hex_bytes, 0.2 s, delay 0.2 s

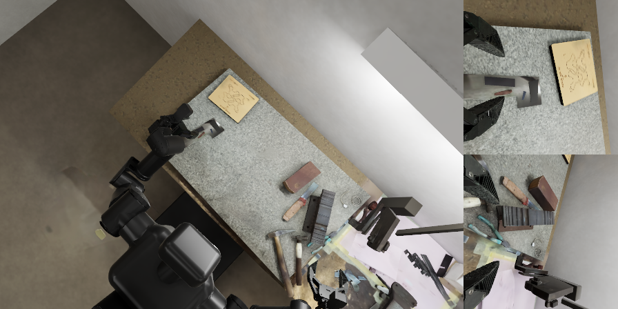R 408 1226 -237, 30 58 76, 93 -2 -36, 95. L -168 1325 361, 42 87 27, 56 -1 -83, 73. Camera 1407, 1 99 16, 100 -1 0

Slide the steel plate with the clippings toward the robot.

8008008008008008000007B97DA8B181F80E7FC429
